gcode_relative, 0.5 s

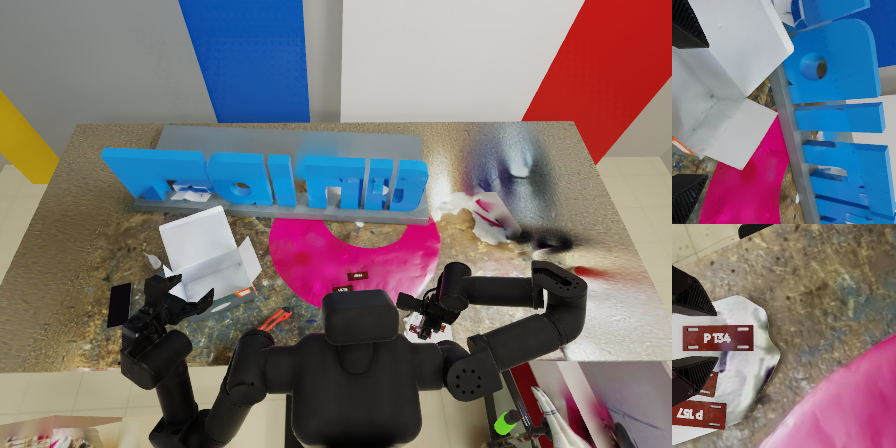R 190 -272 52, 0 1 -100, 93 -36 -1, 37. L 272 439 305, 76 -30 -57, -39 -92 -4, 103. Camera -130 48 1326, 51 -1 -86, -1 -100 1

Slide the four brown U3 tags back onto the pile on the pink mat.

T1 G91 G1 X42.6 Y-8.0 Z-4.1 A-2.8 B-0.4 C3.9 S38.2
